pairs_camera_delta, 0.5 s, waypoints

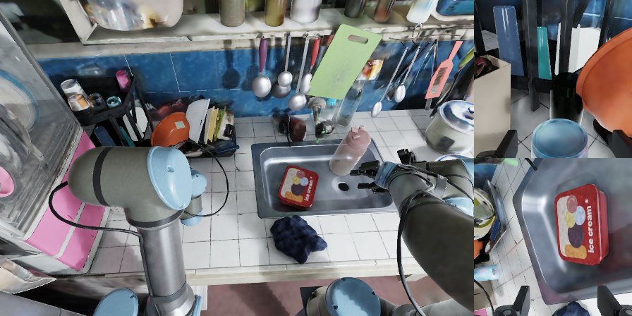R 428 78 895, -66 13 74, 58 71 39, 65. L -320 6 1018, -61 -27 74, 72 -56 40, 88. Camera 934, -2 -63 -77

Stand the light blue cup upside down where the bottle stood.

R: rotation rx=+0.1 ry=+0.0 rz=+0.0 grip=-1 | L: position x=+8 y=-9 z=-27 rotation rx=+0.0 ry=-0.2 rz=+0.1
